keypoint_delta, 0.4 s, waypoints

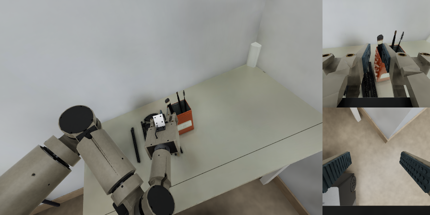R 460 841 -101, 14 95 29, 93 -2 -38, 76. L -88 418 325, -4 39 92, 99 -9 8, 21. Base. Head 25 53. Camera 607, -18 75 63, 97 23 0

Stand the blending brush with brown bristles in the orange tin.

R500500500 L474539513478597432471589418 B500500500 E499500
